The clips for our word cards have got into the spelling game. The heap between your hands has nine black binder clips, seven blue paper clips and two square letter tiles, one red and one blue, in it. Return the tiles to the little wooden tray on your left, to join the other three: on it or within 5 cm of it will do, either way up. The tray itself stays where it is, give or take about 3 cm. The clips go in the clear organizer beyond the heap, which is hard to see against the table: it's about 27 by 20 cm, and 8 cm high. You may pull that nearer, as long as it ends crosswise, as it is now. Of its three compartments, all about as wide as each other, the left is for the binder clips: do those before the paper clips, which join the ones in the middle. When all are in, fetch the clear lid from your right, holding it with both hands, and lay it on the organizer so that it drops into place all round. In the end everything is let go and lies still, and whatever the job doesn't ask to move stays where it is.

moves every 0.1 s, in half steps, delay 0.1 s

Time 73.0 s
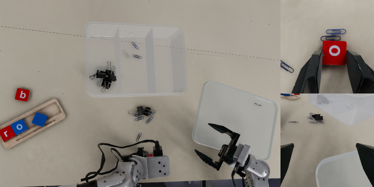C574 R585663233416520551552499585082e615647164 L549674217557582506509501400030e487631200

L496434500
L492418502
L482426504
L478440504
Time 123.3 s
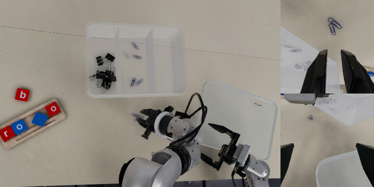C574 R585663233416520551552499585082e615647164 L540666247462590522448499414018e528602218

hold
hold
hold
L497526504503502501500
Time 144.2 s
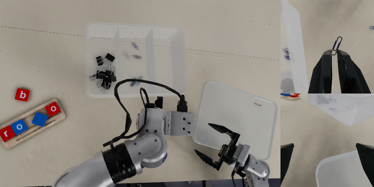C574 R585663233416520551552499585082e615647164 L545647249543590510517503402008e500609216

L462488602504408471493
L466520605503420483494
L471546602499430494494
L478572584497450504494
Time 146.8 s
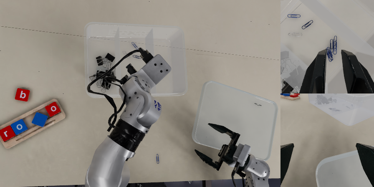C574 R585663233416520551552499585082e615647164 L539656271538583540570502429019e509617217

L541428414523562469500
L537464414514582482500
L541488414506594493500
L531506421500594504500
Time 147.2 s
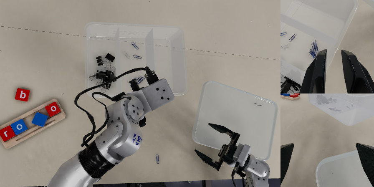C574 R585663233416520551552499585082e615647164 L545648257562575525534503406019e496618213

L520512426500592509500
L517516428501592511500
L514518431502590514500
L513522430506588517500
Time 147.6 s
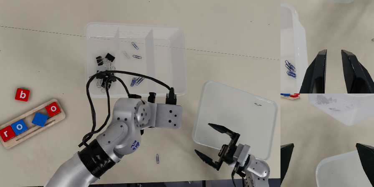C574 R585663233416520551552499585082e615647164 L550650243560579489478504403019e496616213

L515526429509588520500
L516534426516586524500
L517536423521584525500
L517546423530578530500
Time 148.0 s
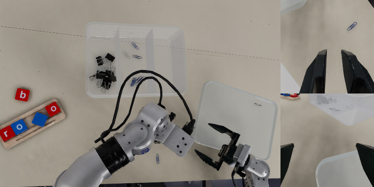C574 R585663233416520551552499585082e615647164 L554656230536588470430504429019e501615216

L517552423537574531500
L515548438535558528500
L511538453532542520500
L505522478518520509500e523490507
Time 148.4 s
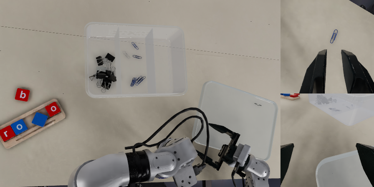C574 R585663233416520551552499585082e615647164 L556664217508598481407501463019e507615218

L503510492508506503500e508490503
hold
L502500495495496498500
L503498496494498496500
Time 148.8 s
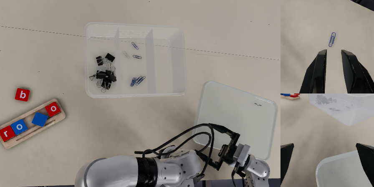C574 R585663233416520551552499585082e615647164 L556666217505599486406500467019e509614218

L503498496496498497500
L504498498
hold
hold
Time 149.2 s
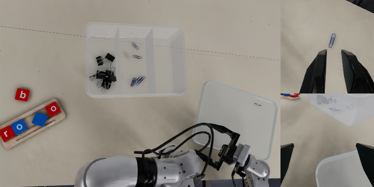C574 R585663233416520551552499585082e615647164 L557665216506599485406501466019e509614218

hold
hold
hold
L502526499
L502552499497500499500
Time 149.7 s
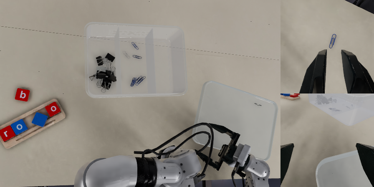C574 R585663233416520551552499585082e615647164 L557666216507598484406501466019e509615218

L500564504
L497558508
L497534508
L496516506
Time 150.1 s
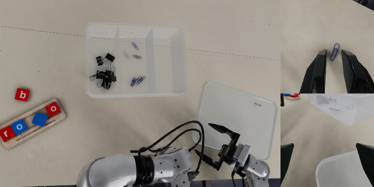C574 R585663233416520551552499585082e615647164 L557675215508598482406501466020e510619217

L496510506505500502481
L497510504504498503481
L497510504503498501493
L497510504503500501495
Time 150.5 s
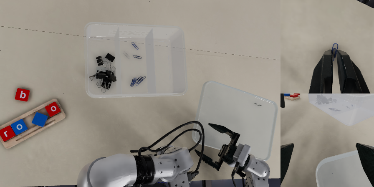C574 R585663233416520551552499585082e615647164 L558675215507598482406501466007e510619217

L496510502503500501495
L496510502503500501494
L497490504
L495470504
L493442508
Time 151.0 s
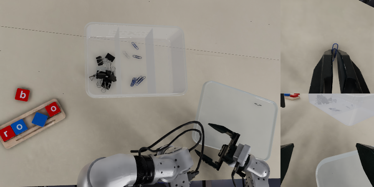C574 R585663233416520551552499585082e615647164 L557673216507598484406501466007e510618218

L495420509
L494428516
L492444520
L493470514
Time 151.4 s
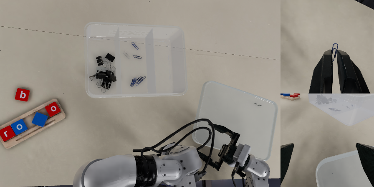C574 R585663233416520551552499585082e615647164 L556661219507598484406501466007e508612218

L495486509
L499494503
L498496505
L498498505
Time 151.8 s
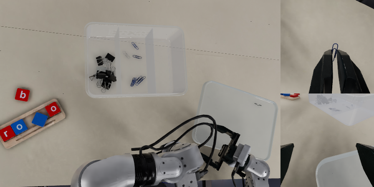C574 R585663233416520551552499585082e615647164 L556660219507598483406501466007e508611218

L500498504
L499498503
hold
hold
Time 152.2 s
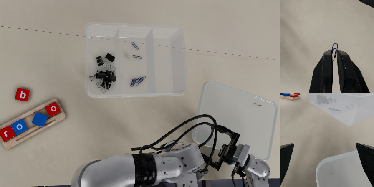C574 R585663233416520551552499585082e615647164 L556660220507598484406501466007e507611218

hold
L496496511499482498495
L492494521496466495495
L488490535493440490495
L487490542491424486495
L484488550490414485495
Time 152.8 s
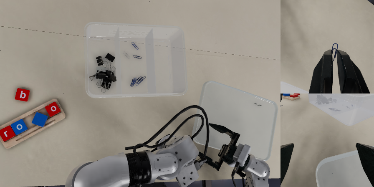C574 R585663233416520551552499585082e615647164 L553658225516597484421503439007e504611217

L485486553490414485495
L483484557490412485495
L482482560492412484495
L479480563493412481495
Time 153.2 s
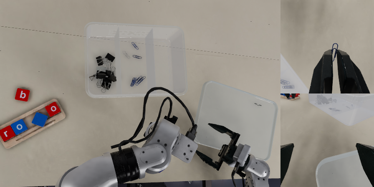C574 R585663233416520551552499585082e615647164 L550656235531595492463504407007e500612216

L476478567493412481495
L472474575496412478495
L466470582499412474495
L460474594503414474495
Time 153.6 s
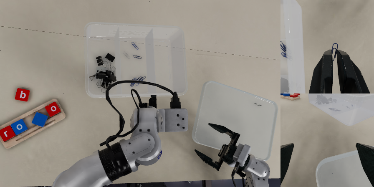C574 R585663233416520551552499585082e615647164 L545652248544589510517503401007e499614215

L456478603504416476495
L461508605503426488495
L466538600497436499495
L475562583497454508495
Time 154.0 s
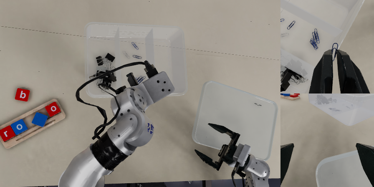C574 R585663233416520551552499585082e615647164 L540654267543585530561497421007e506617217

L478570566498468510495
L484568541500484509495
L489558527502494508495
L497532517504500509495
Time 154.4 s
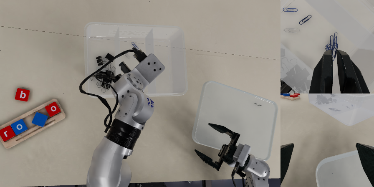C574 R585663233416520551552499585082e615647164 L539664273538587532569496428007e515617218

L508512512506502508495
L503500507505502506514
L501498506505502506513
L498496505505502506509
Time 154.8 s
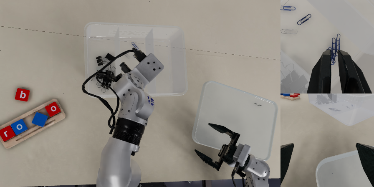C574 R585663233416520551552499585082e615647164 L540666274538587533570497429018e519617219

L498496505503504507500
L499498503503504505500
L495500503503504505500
L499498503503504505500
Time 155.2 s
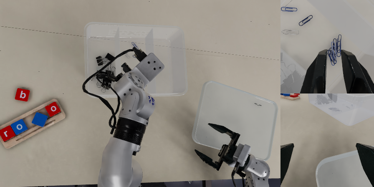C574 R585663233416520551552499585082e615647164 L540666274537587534569498428018e519617219

hold
hold
hold
hold
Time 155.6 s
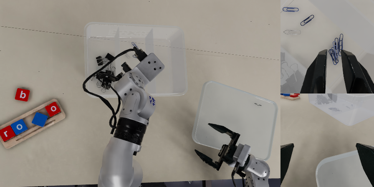C574 R585663233416520551552499585082e615647164 L539666275535587534569500428018e519617219

hold
hold
hold
hold
R518498500496510500489 L500478496503500496500
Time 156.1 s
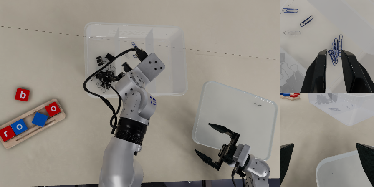C574 R585663233416520551552499585082e615646164 L540666275535587534569500427018e518617219

R535496503491520500489 L499456494
R565488507486540502493 L502428477506496490500
R587482510481552502500 L504414461507492488500
R602482509479560501500 L507408435516486482500
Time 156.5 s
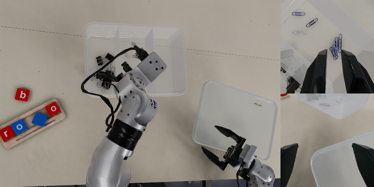C574 R597662233431526568571508570070e617644159 L538654271536584540572502430018e509619217

R605480512479562501500 L513410416518480478500
R608484509477562502500 L526442401523474474500
R610488508477560502500 L551468383524478471500
R611494505477560502500 L581498377521480466532
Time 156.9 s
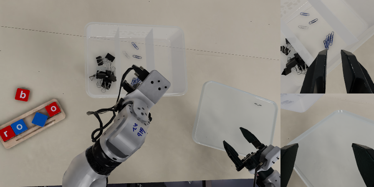C574 R616660235460537584591516537070e618640155 L541649258536574556581505441025e502627211

R613496504477560502500 L596506384519476460532e490588443
R612500502477558502500 L607522414506482462519e526574457
R614504502479556501500 L607534454501490469500
R611510501479554501500 L607546478495492471500
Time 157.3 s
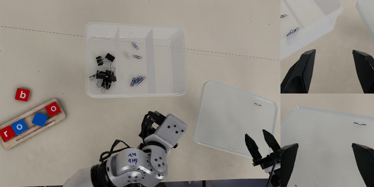C574 R634660237489548587598519502070e621639158 L561653244547562562584489447050e505640204

R610512499479554501500 L599552489494494474500
R587510496481542502500 L578548496492494479500
R568510494486532502500 L559540499495496485500
R539506495492518502500 L530524499496496491500
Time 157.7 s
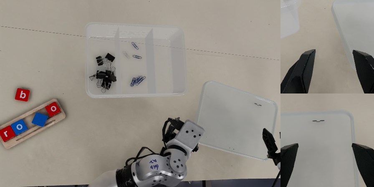C574 R647662237507556583596519479070e622638162 L574659243553559561583478449050e513645201

R521502497497510499500 L510514498497498495500
R510498498 L499506498
R508496498 L498504496
R506494499 L498504496
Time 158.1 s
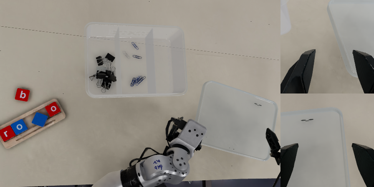C574 R649663236510557581595519475070e623638163 L576661243554558562583477449050e515645200

R506494499 L498504496
R504496498
hold
hold
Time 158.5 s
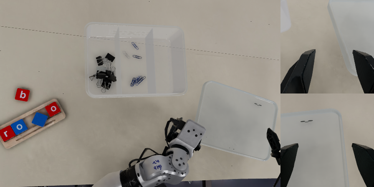C574 R650662236510557582595519475070e623638163 L576661243554558561583476450050e515646200

hold
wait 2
R507520510 L512514512
R512540521 L525530526500502500500
R510552522498502501500 L525544530
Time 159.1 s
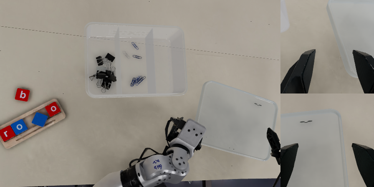C574 R651664238511556582595519475070e622638164 L578663244555558561583474450050e516646200

R504552514 L518550525
R498546505 L510544513
R497538504 L505534506
R495522503 L504520503
